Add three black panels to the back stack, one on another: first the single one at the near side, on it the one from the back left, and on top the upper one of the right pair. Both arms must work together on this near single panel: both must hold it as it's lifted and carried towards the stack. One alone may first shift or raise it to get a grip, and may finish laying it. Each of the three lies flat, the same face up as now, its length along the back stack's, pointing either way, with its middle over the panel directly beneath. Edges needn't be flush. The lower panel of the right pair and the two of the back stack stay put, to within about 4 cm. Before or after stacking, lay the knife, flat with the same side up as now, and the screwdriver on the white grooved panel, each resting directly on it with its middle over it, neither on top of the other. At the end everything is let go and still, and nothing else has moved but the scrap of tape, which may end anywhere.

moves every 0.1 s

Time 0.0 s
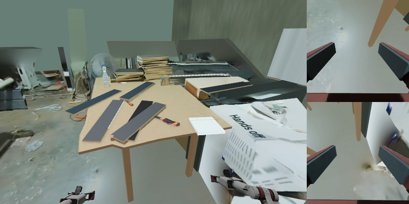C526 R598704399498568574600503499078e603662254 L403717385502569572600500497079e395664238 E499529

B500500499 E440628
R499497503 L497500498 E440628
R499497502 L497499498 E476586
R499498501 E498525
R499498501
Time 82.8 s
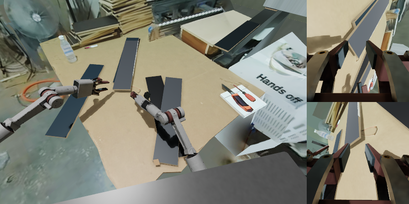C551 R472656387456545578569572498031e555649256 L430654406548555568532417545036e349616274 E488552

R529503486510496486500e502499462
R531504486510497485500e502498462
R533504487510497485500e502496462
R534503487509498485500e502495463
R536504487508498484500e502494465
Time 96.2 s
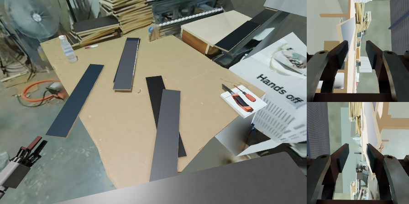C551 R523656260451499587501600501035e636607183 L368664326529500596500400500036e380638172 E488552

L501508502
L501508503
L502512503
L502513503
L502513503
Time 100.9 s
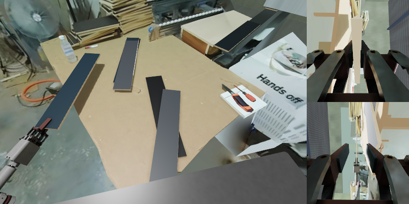C551 R523656260451499587501600501035e636607183 L374652345528498596499400498010e373641183 E488552

hold
hold
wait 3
L500499502501499500491e504502502
L501500507502498500491e509506506
L502502515503495499491e514510512
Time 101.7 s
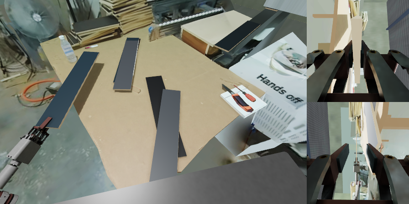C551 R523656260451499587501600501035e636607183 L374652348526496597500400496010e375643185 E488552

L505503523503493499491e520513517
L510504529502492498491e526516523
L516504535502492498491e531517529
L524504541502492498491e534517534
L533503545501493498491e537515539
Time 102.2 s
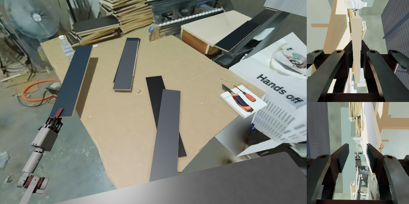C551 R523656260451499587501600501035e636607183 L382656365511493599500400493010e390651199 E488552

L544501548499496497491e539513542
L554497550499498498491e540510544
L563491550499500499491e540506545
L570486547498502499491e539502544
L572480543498504499491e536499542
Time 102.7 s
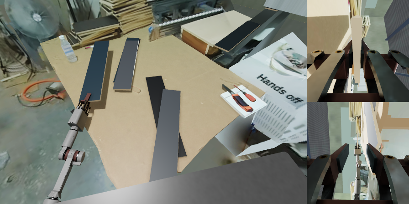C551 R523656260451499587501600501035e636607183 L413654389509497600498400497010e411655220 E488552

L572476538499506500491e532496539
L568474532500507501491e527494534
L558476524501506501491e523494528
L544479516501505501491e520494520
L526486509500503500491e512496512
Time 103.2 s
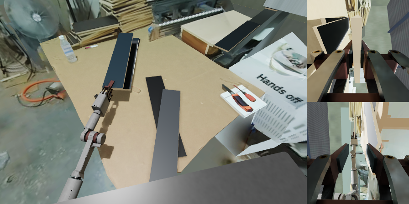C551 R523656260451499587501600501035e636607183 L443643402520498598500400498010e423652234 E488552

L510493504e505498505
L502497501
hold
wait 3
L501506500
L500512500
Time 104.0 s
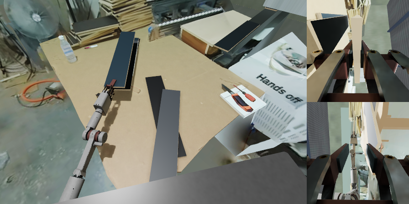C551 R523656260451499587501600501035e636607183 L444644402520497598500400497010e424652235 E488552

L500515500
L500514500
L500512500
L500512500499500500491
L500513500
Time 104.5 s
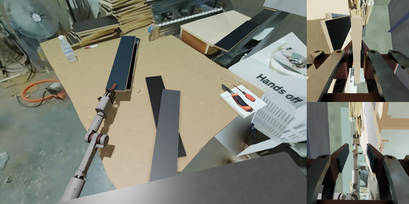C551 R523656260451499587501600501035e636607183 L444651402520498598500400498010e423652235 E488552

L500514500
L499514500499500500491
L499512500
L500512500497500500491
L500513500495500500491
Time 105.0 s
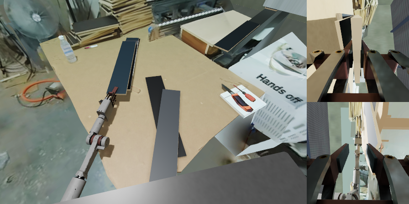C551 R523656260451499587501600501035e636607183 L444658402520502598500400502010e423652235 E488552

L500510500496500500491
L500504500499500500514
L500500500500500500512
L500500500500500500510
hold
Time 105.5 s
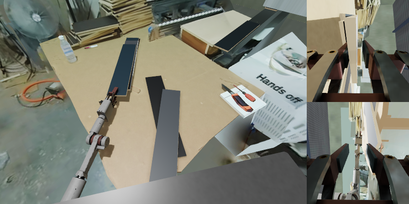C551 R523656260451499587501600501035e636607183 L444659402520503598501400503021e423652235 E488552

hold
hold
hold
L500502501495500501511
L501505503490500502511
L501505503489500502512
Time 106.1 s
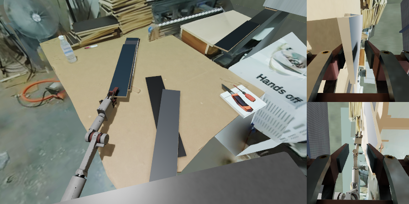C551 R523656260451499587501600501035e636607183 L444662403520514597503401514032e424652236 E488552

L500505503490500502506
L500506503489500502508
L500506503489500502505
L500505502489500502500e485499514
L501505501489500502500e478500516
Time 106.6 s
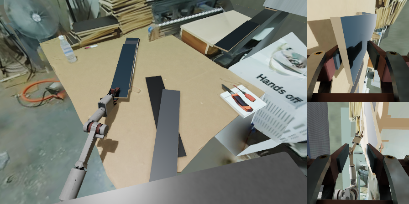C551 R523656260451499587501600501035e636607183 L445666403519535592506406535041e424651241 E488552

L498501496495500503500
L497498490
L498499486e482505489
L498501485e477505489
L497501486
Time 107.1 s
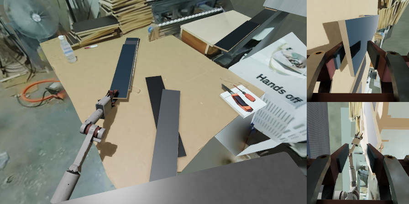C551 R523656260451499587501600501035e636607183 L443665399518537591508407536041e416652240 E488552

L497501487
L497501486
L497501485e485503488
L498501485e483503489
L498502486
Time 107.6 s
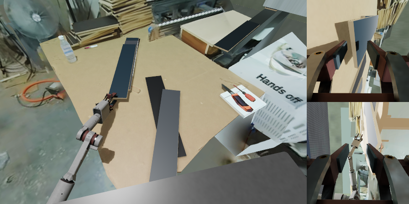C551 R523656260451499587501600501035e636607183 L442664391518536591508407535041e411654233 E488552

L497499488
L497498488
L498495491
L499492493e489500498
L500489496500500500496e488500501
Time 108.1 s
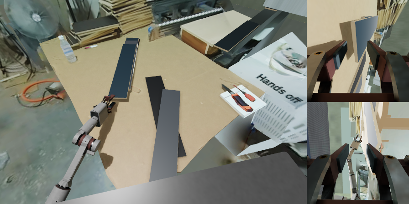C551 R523656260451499587501600501035e636607183 L441662386518537591507407536040e408655230 E488552

L500487497
L499486497
L499486497
L499486497
L500486497
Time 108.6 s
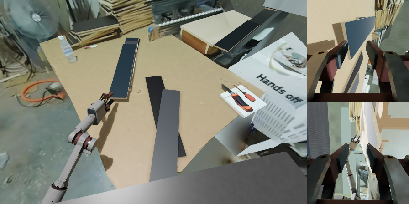C551 R523656260451499587501600501035e636607183 L441655385518537591507407536037e406655231 E488552

L500489498e492499504
L500494500e492499503
hold
hold
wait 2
L482499503499497500500e495499501
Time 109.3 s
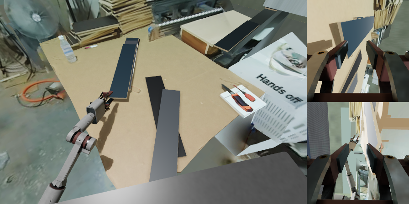C551 R523656260451499587501600501035e636607183 L440653385518537591507407536037e404654232 E488552

L437496509499489501500e489498504
L386487512499479501500e483497506
L355479505500473501500e480496508
L351472495501472501500e480496508
L374472486501475500500e483496508
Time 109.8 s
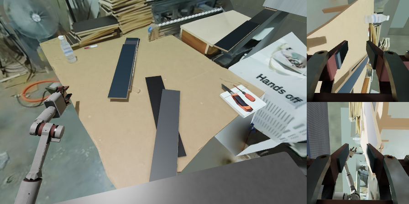C551 R523656260451499587501600501035e636607183 L377644387480538590493408537037e396653235 E488552

L420479487502483500500e489497505
L469491494501494500500e495499501
L494498499
hold
hold
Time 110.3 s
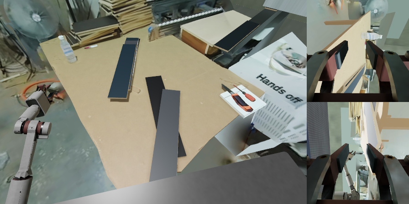C551 R523656260451499587501600501035e635607183 L363641385471537588489407535037e393652236 E488552

hold
R499505501
R498511502
R498514502
R498514502
R498513502
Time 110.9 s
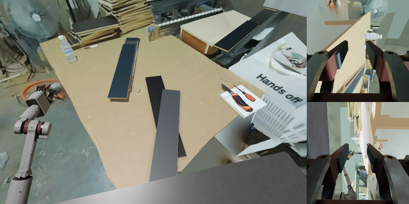C551 R522662261451500587501600501035e634610184 L363641385471537588489407535037e393652236 E488552

R498513503
R498513503
R498513503
R499508501
R498507503
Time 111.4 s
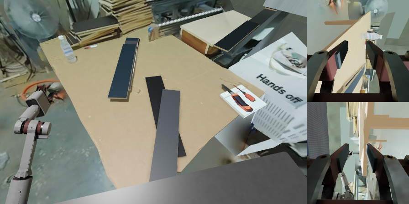C551 R521668262451500587501600501035e631614186 L363641385471537588489407535037e393652236 E488552

R497509504
R496506507
R495504510
R493502512
R493500512
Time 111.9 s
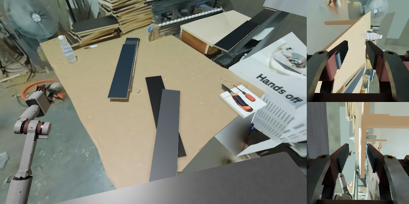C551 R518671266450500587501600501035e629617187 L363641385471537588489407535037e393652236 E488552

R493499512
R493499513
R495499510
R495499509
R493499511
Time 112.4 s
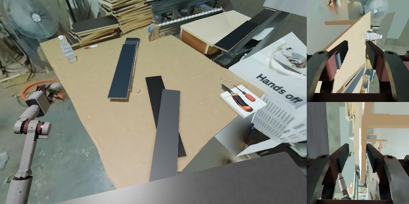C551 R515671271450500587501600500035e627620189 L363641385471537588489407535037e393652236 E488552

R493499513
R493499513
R495499509
R496499508
R495500509
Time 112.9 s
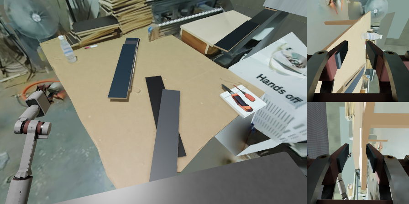C551 R512671276450500587501600500035e625622190 L363641385471537588489407535037e393652236 E488552

R497499506500501500465
R499499502500501500465
R500500500500500500476
R500500500500500500492
R500499500500500500491
R500500500500500500491
R500494500
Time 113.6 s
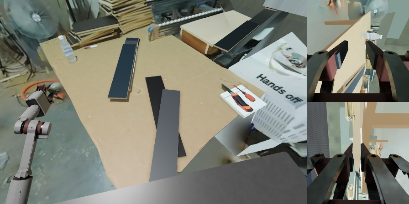C551 R512670278451500587500600501010e624623190 L363641385471537588489407535037e393652236 E488552

R500487500501500500491
R500485500
R500489500502500499491
R500488499
R500486500
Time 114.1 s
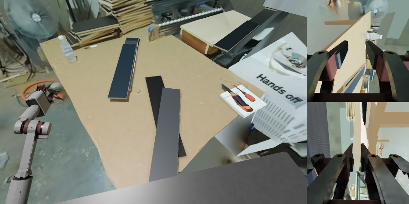C551 R511665277451500587499600500010e625620188 L363641385471537588489407535037e393652236 E488552

R501485500
R501485500
R500484500
R500485500502500498491
R500485500
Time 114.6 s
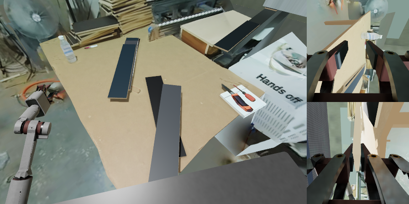C551 R511657277451499587499600500010e627617186 L363641385471537588489407535037e393652236 E488552

R500485500
R500484500
R501484500
R501485500
R500486500502500499491
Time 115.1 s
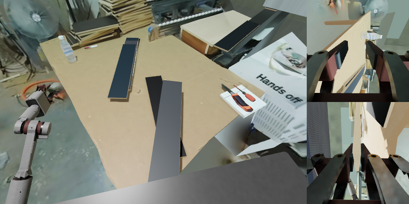C551 R511650277451499587499600501010e628614184 L363641385471537588489407535037e393652236 E488552

R500491500
R500497500
hold
hold
hold
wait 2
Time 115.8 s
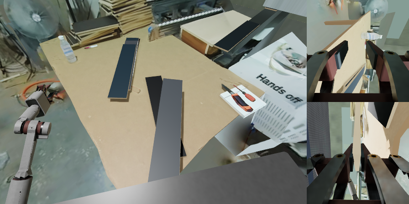C551 R511649277451498587500600502010e628614184 L363641385471537588489407535037e393652236 E488552

hold
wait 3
R496499507e495504501
R485499527503500500491e480516503
R473497554506501501491e461530508
R466494579507503501491e443541515
